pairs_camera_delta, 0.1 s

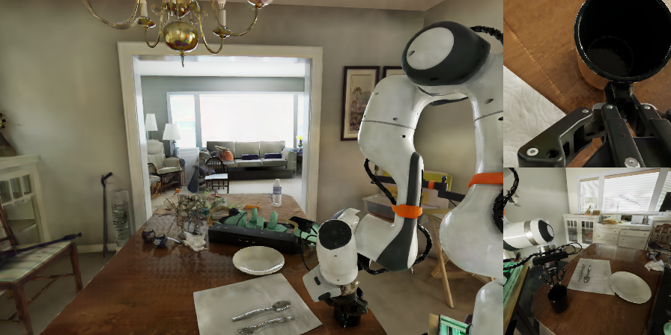R 266 419 705, 25 81 54, 83 10 -55, 16. Camera 605, 0 -98 -18

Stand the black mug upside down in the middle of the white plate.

position x=-2 y=-8 z=+4 rotation rx=-0.4 ry=-0.4 rz=-0.2 grip=-15
